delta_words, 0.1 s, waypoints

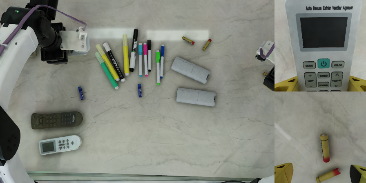R 413 794 211, 1 100 2, 62 -2 78, 61. L -240 769 285, 2 99 12, 9 12 -99, 44. Camera 847, -1 98 20, 100 1 0

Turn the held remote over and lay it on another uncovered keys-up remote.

R left 1 down 2 near 8 tipnear 2 open 1 L left 10 down 7 near 27 tipnear 8 tipleft 1 close 11
